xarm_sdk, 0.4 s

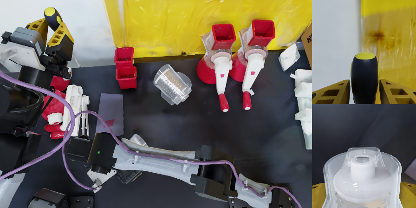R 130 105 89, 6 -9 -99, 79 62 -1, 73. L 333 196 493, 93 -31 18, -32 -95 0, 27. Camera 9 15 969, 32 -1 -95, -4 -100 0
right.set_servo_cartesian([129.6, 105.0, 88.7, -179.6, 6.5, 128.3])
right.set_gripper_position(665)
left.set_servo_cartesian([333.3, 196.2, 493.0, -0.6, -79.6, 162.1])
left.set_gripper_position(251)

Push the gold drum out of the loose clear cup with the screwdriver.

right.set_servo_cartesian([132.4, 113.5, 128.4, -183.3, 5.0, 125.7])
right.set_gripper_position(296)
left.set_servo_cartesian([332.4, 194.5, 492.2, -1.3, -79.7, 162.7])
left.set_gripper_position(0)
